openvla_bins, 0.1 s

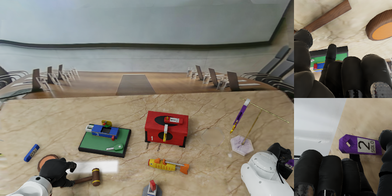R 563 269 796, 69 68 26, -43 67 -60, 48, tips -3 -118 193, 2 -176 194, -3 -130 114, 11 -124 105, 25 -126 96. L -285 299 765, 38 59 71, -23 -69 69, 37, tips -22 132 204, -18 170 191, -25 138 99, -4 131 97, 12 130 94. Camera 810, -2 -70 -71

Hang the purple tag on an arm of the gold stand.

128 130 130 127 135 141 133 128 128 128 128 128 128 128 128 128 128 128 128 128 128 128 128 128 128 128 128 128 90 128 128 128 128 128 128 128 128 128 128 128 128 128 128 128
